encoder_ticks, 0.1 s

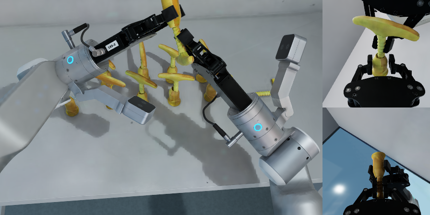R joints 28 7 -9 -86 93 35 23, 560 -41 393, 49 66 56, 63 18 -76, 10. L joints -74 20 78 -47 55 -22 63, 586 -19 415, 13 -83 54, 69 -32 -65, 29. Camera 149 1 870, 52 -1 -85, -1 -100 1
2365,2131,1944,1071,3102,2442,2309,10,1204,2281,2937,1510,2668,1793,2764,29

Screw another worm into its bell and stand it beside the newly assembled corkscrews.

2383,2115,1944,1130,3164,2486,2342,0,1204,2281,2937,1510,2669,1793,2764,0
